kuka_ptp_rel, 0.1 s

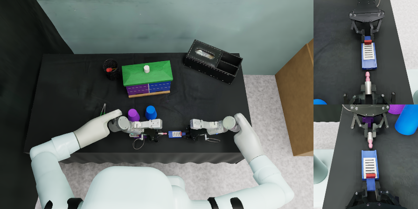R joints 21 56 -43 -83 20 -7 63, 344 -186 15, -1 77 -64, 100 0 0, 16. L joints -51 34 84 -90 -32 23 -31, 346 -48 22, 1 -70 -71, -100 -2 0, 12. Camera 46 -43 1177, 37 0 -93, 0 -100 -1

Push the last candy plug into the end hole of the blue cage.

R: PTP_REL {A1 -0.08, A2 0.07, A3 0.00, A4 0.02, A5 0.04, A6 0.03, A7 -0.09}
R: GRIP(0.0)
L: PTP_REL {A1 -0.04, A2 0.12, A3 -0.04, A4 -0.11, A5 -0.03, A6 0.02, A7 0.00}
L: GRIP(0.0)
